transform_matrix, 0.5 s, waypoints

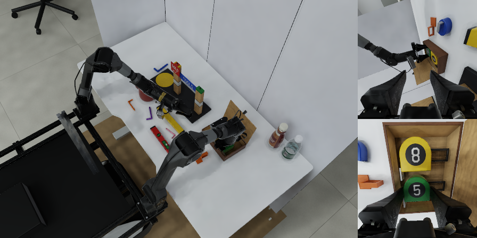R 402 -287 37, 5 14 -99, 100 -6 4, 60. L 327 -98 126, 35 -93 -13, 26 24 -94, 55. Camera -151 -672 1291, 31 42 -85, 81 -59 0
right matrix: 0.057 0.997 0.052 0.402 0.989 -0.064 0.135 -0.287 0.138 0.043 -0.989 0.037; gripper: 0.060
left matrix: -0.899 0.260 0.353 0.327 -0.296 0.235 -0.926 -0.098 -0.323 -0.937 -0.135 0.126; gripper: 0.055

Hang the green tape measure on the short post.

right matrix: 0.024 0.976 0.216 0.397 0.986 -0.059 0.155 -0.271 0.164 0.209 -0.964 0.101; gripper: 0.019
left matrix: -0.899 0.261 0.353 0.327 -0.296 0.235 -0.926 -0.098 -0.324 -0.936 -0.134 0.126; gripper: 0.054
